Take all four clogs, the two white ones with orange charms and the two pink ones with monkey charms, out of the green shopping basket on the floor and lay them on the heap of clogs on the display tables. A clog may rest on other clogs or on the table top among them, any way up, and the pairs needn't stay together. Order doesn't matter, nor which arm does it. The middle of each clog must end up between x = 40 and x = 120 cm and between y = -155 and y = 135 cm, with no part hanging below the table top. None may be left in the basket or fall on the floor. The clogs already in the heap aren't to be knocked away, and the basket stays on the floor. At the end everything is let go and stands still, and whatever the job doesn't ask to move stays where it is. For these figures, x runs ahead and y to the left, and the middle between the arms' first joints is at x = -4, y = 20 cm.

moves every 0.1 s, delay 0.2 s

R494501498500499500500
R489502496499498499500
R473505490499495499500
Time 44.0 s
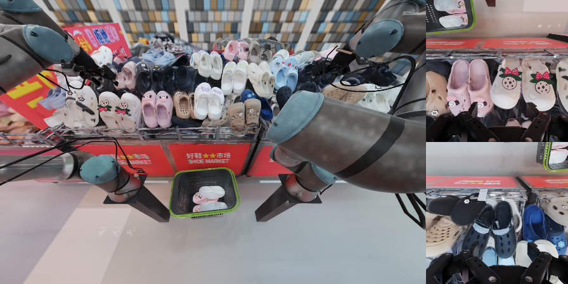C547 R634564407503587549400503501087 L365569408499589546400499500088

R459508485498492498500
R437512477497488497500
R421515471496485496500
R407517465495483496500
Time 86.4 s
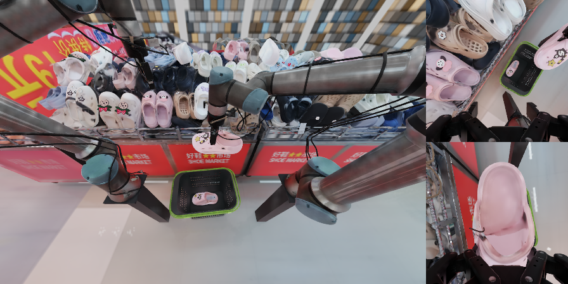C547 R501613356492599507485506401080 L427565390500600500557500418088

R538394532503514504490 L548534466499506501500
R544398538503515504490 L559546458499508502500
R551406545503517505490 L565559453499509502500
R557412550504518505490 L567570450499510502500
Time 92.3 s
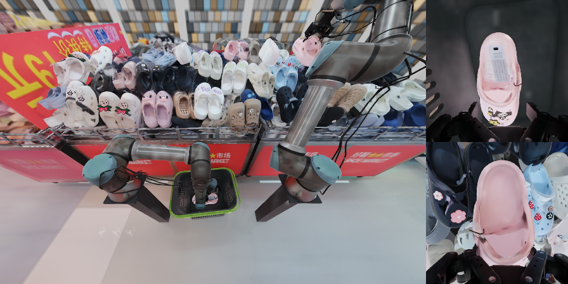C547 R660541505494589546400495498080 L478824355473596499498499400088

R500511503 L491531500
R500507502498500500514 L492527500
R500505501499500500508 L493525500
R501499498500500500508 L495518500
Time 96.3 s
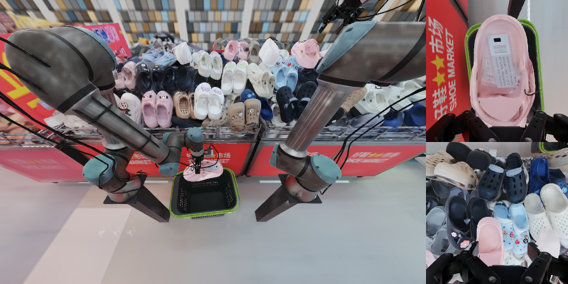C547 R653525465495591542400495498088 L476678351497600500498500400081

L486384511
L487394510
L488405509500500498490
L491425507
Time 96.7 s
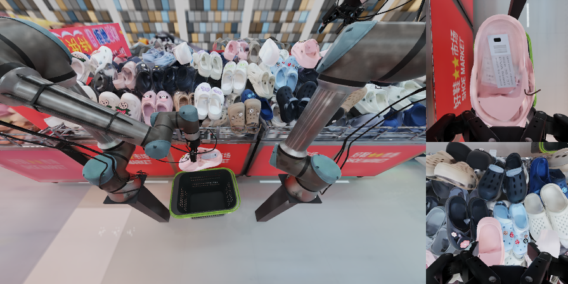C547 R653525465495591542400495498088 L473650354498600500498500400081

L493443505
L495463503
L497478502
L499488501
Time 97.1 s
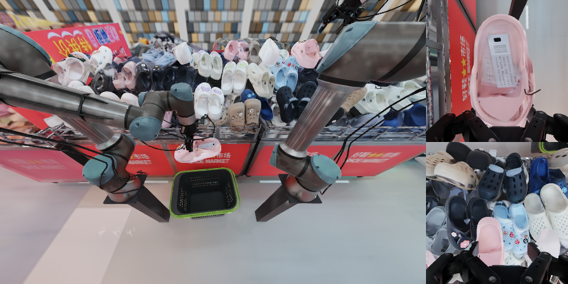C547 R653525465495591542400495498088 L471631356499600500498500400081

L500494500
L500497500
hold
hold
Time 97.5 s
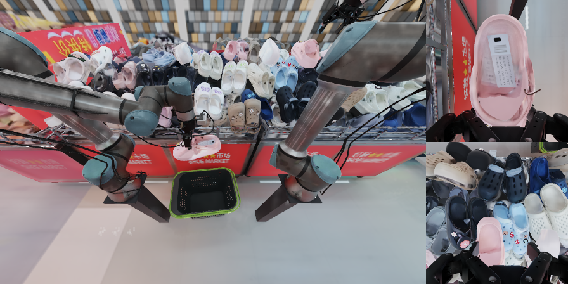C547 R653525465495591542400495498088 L471627356499600500498500400081

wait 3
L500495501500501500490
L499489501501502500490
L497472503502505501490
L496456504502508502490
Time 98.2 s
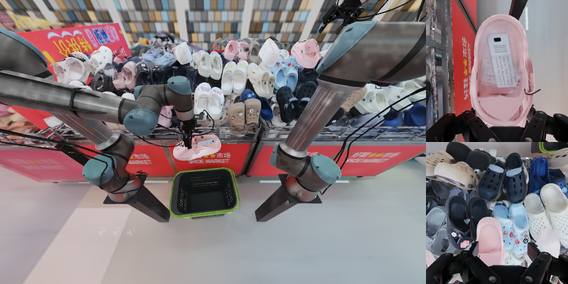C547 R653525465495591542400495498088 L471626356500600500498500400081

L494433507503513504490
L492415509504516505490
L488401515505520505490
L485393520506522506490
